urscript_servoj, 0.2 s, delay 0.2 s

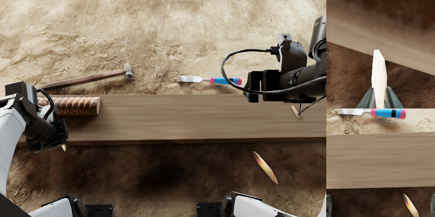R joints -14 76 97 -84 -6 -12, 271 -276 620, 46 0 -89, -1 -100 -1, 98. L joints 21 77 54 -64 4 -1, 211 297 412, 8 -5 -100, 36 -93 7, 12. Camera 2 1 1015, 48 -4 -88, -2 -100 4
servoj([-0.2397, 1.3298, 1.6912, -1.4670, -0.1122, -0.2026]) # right
rq_move(0) # right
servoj([0.3602, 1.3399, 0.9392, -1.1199, 0.0750, -0.0165]) # left
rq_move(224) # left

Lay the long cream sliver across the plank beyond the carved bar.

servoj([-0.0691, 1.5887, 1.1723, -1.0271, 0.0072, -0.0784]) # left
rq_move(255) # left
